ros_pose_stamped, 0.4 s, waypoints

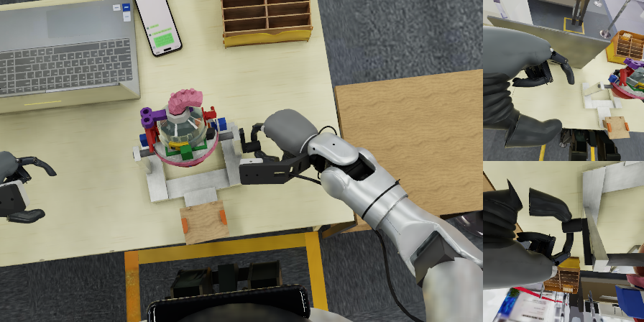R 394 -104 110, 2 54 -84, 99 9 8, 18, tips 65 99 109, 66 121 143, 46 91 76, 21 106 83, 1 113 79. L 325 281 267, -30 -67 -68, -95 28 15, 61, tips 63 -87 117, 60 -153 127, 32 -104 59, 13 -114 66, -8 -116 61. Camera 140 -43 1233, 20 -2 -98, -12 -99 0
right_pose: {position: {x: 0.3945, y: -0.1040, z: 0.1099}, orientation: {x: -0.640, y: -0.715, z: -0.217, w: 0.180}}
right_gripper: {position: 0.0180}
right_thumb: {thumb_x: 0.0654, thumb_y: 0.0986, thumb_z: 0.1095}
right_index: {index_x: 0.0656, index_y: 0.1206, index_z: 0.1425}
right_middle: {middle_x: 0.0457, middle_y: 0.0905, middle_z: 0.0757}
right_ring: {ring_x: 0.0207, ring_y: 0.1058, ring_z: 0.0831}
right_little: {little_x: 0.0010, little_y: 0.1133, little_z: 0.0787}
left_pose: {position: {x: 0.3250, y: 0.2809, z: 0.2667}, orientation: {x: 0.574, y: -0.714, z: 0.180, w: 0.357}}
left_gripper: {position: 0.0613}
left_thumb: {thumb_x: 0.0627, thumb_y: -0.0871, thumb_z: 0.1170}
left_index: {index_x: 0.0598, index_y: -0.1532, index_z: 0.1272}
left_middle: {middle_x: 0.0319, middle_y: -0.1037, middle_z: 0.0591}
left_ring: {ring_x: 0.0129, ring_y: -0.1137, ring_z: 0.0662}
left_little: {little_x: -0.0082, little_y: -0.1156, little_z: 0.0611}

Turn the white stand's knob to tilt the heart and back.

right_pose: {position: {x: 0.4066, y: -0.1034, z: 0.1075}, orientation: {x: -0.640, y: -0.716, z: -0.217, w: 0.178}}
right_gripper: {position: 0.0000}
right_thumb: {thumb_x: 0.0656, thumb_y: 0.0984, thumb_z: 0.1100}
right_index: {index_x: 0.0654, index_y: 0.1199, index_z: 0.1423}
right_middle: {middle_x: 0.0458, middle_y: 0.0906, middle_z: 0.0755}
left_pose: {position: {x: 0.3250, y: 0.2809, z: 0.2665}, orientation: {x: 0.574, y: -0.715, z: 0.180, w: 0.356}}
left_gripper: {position: 0.0644}
left_thumb: {thumb_x: 0.0627, thumb_y: -0.0874, thumb_z: 0.1168}
left_index: {index_x: 0.0598, index_y: -0.1529, index_z: 0.1272}
